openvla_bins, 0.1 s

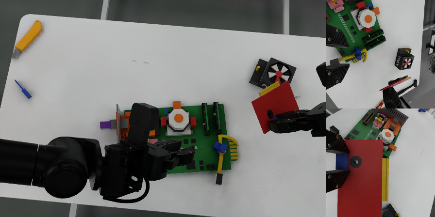R 291 35 1017, -57 10 82, 74 -38 56, 30. L 49 96 952, 58 -9 81, 79 30 -54, 31. Camera 1158, 0 -31 -95

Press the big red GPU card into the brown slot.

126 127 126 129 124 133 45 125 128 135 129 129 127 76
